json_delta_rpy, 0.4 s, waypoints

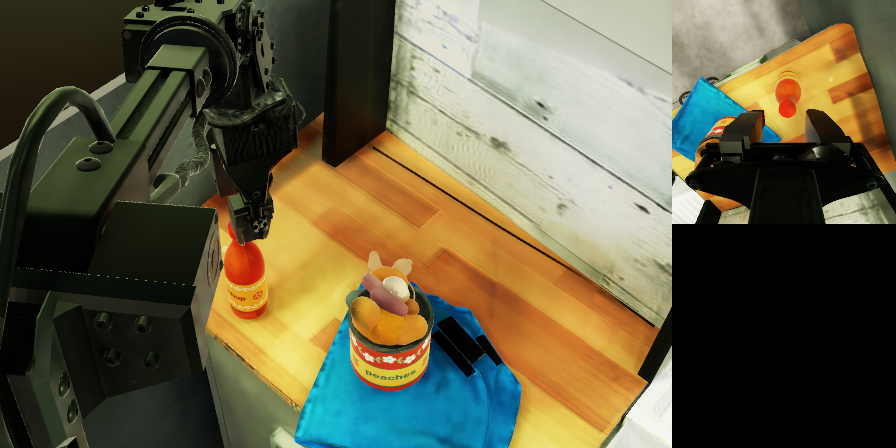R 265 174 133, 1 -1 -100, 50 87 -1, 35. Camera -17 -142 621, 49 40 -77, 63 -77 0

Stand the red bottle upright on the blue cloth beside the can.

{"arm": {"position": {"x": -1.9, "y": 3.3, "z": -30.9}, "rotation": {"roll": 0.1, "pitch": 0.8, "yaw": 1.2}, "grip": 0.71}}
